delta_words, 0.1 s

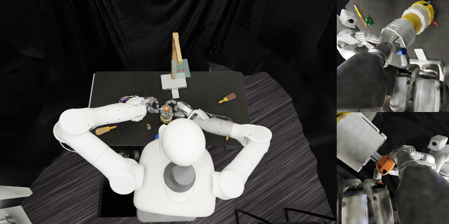R -2 1056 408, -91 40 -3, 2 -4 -100, 31, tips -42 -81 200, -39 -121 200, -17 -80 100, 3 -81 93, 21 -87 83. L -55 1049 408, 50 85 -18, -16 29 94, 10, tips -30 94 193, -31 112 195, -13 80 100, 8 81 93, 26 87 83. Camera 1275, 1 94 35, 100 -1 0

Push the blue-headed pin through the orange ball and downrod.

R close 31t500500500 L right 3 tipaway 0 close 10t500500500r500500500
